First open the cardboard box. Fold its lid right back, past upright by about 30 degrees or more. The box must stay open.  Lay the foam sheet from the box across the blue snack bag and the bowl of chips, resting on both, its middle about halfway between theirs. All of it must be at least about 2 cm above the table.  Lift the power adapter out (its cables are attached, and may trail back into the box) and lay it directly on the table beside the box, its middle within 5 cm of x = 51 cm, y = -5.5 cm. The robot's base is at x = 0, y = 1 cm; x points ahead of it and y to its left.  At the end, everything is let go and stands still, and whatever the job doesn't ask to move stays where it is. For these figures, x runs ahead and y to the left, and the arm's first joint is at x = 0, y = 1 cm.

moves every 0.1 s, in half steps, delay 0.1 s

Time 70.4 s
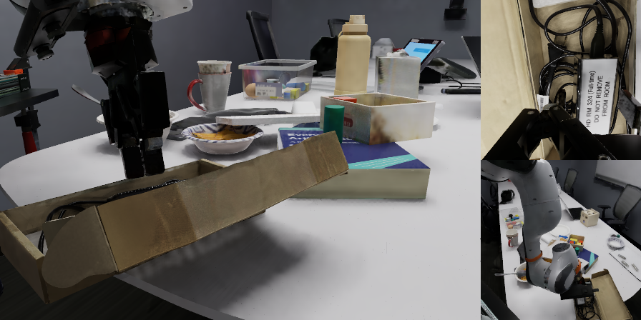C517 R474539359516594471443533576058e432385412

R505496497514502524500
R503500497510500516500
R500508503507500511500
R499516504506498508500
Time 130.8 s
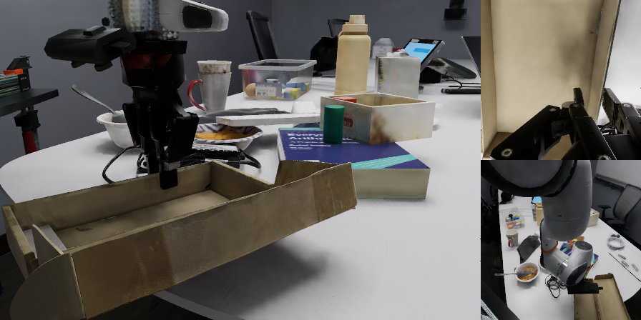C517 R476544371502600500434501575027e422381382

R477408543502518504500
R471428567502534504500
R463456592502548504500
R463478607502554507500
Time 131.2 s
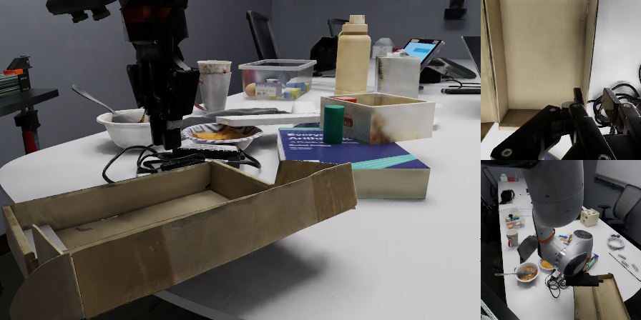C517 R477532375503600500440502580027e415373386

R470488587501542506500
R474490582500544503500
R475492578500548503500
R479492560499542502500
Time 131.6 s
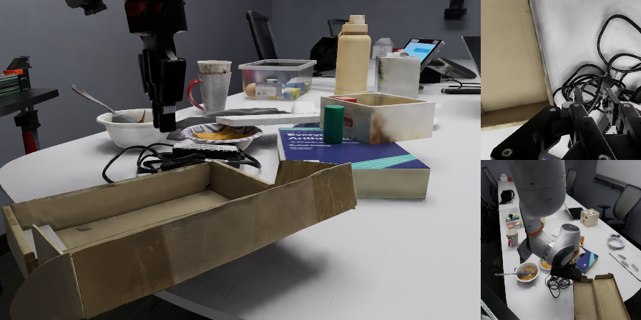C517 R474531389501600501457500590027e415370394

R480492562499540502500
R481490557500538500500
R483492556500538500500
R483492548500532500500
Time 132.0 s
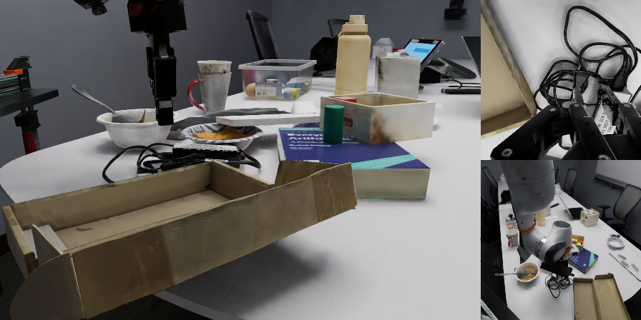C517 R472530398500600501474499597027e415368400

R484492541500528500500
R486492533500524500500
R486494527499522502500
R487494523497520500500
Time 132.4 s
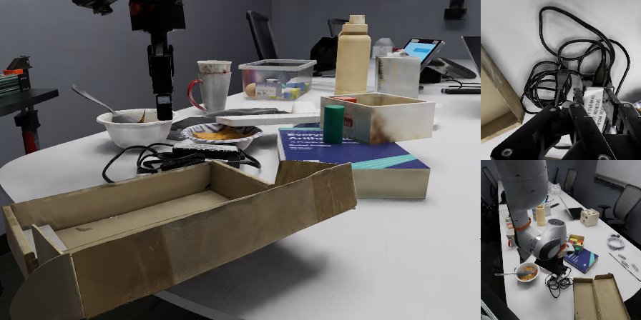C517 R472530404501600501485499599027e415368403

R487494523497520500500
R487494525500518500500
R487494525500518500500
R488494518500514500500
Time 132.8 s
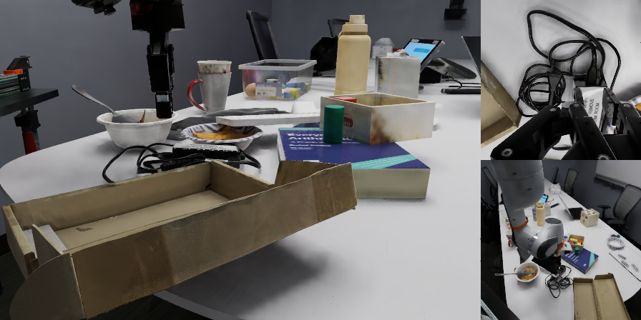C517 R471530407501600500491500600027e415367406

R490496512500512500500
R489496507500510500500
R491496505500508500500
R491496505500508500500
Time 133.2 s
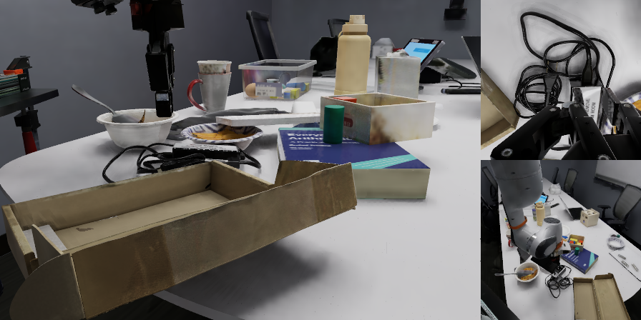C517 R471530408501600500493500600027e414367407

R491496505499508502500
R491496505
R493496505
R496498502
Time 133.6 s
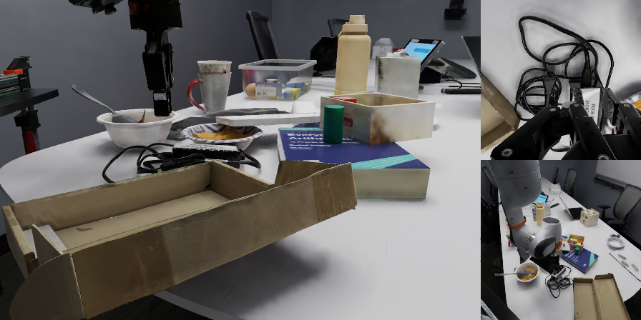C517 R470529409501600500496500600027e414367407

hold
hold
hold
hold
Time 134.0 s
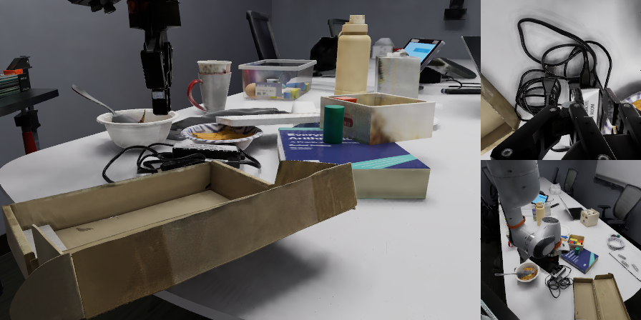C517 R470529409501600500497500600027e414367408

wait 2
R499524502
R497548503502496501500
R499568504
R503584505
R510582503
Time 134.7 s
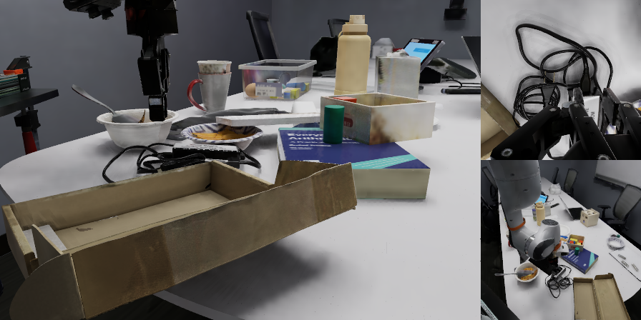C517 R468533409499600500497500600027e416369408

R514576501
R517568501
R518560500
R526546500
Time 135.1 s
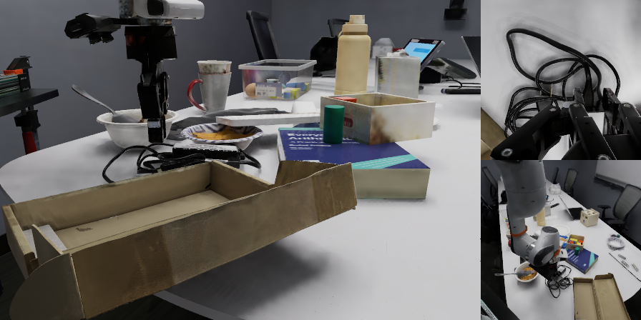C517 R467541410499600500497500600027e423374408

R534534500
R540524499
R541520498500500497500
R538520498
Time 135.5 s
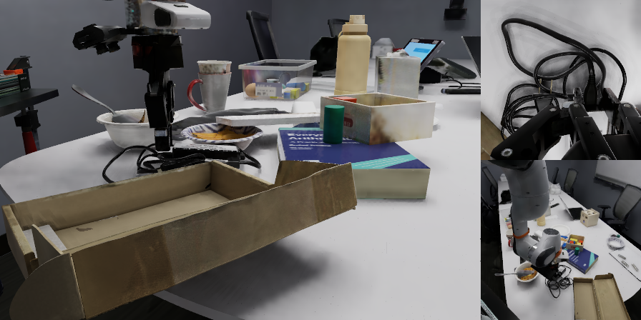C517 R470544410500600500497500600027e426377408

R535520498
R530520499
R530518499
R530518499500502500500
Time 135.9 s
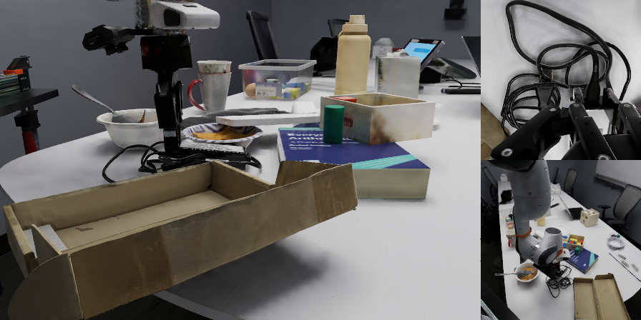C517 R473544409500600500497500600027e427378408

R528518500
R530518499
R531518500
R531518500
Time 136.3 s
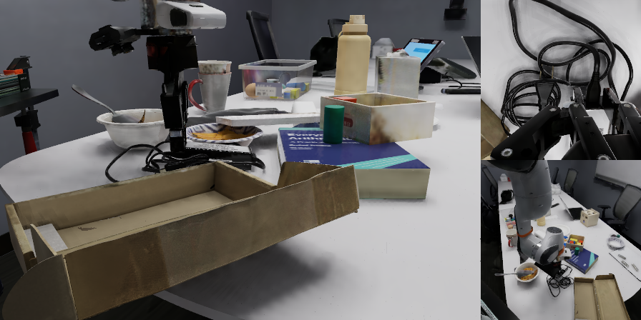C517 R476544409501600500497500600027e427379408

R526518500
R520518501
R514520501
R512518502
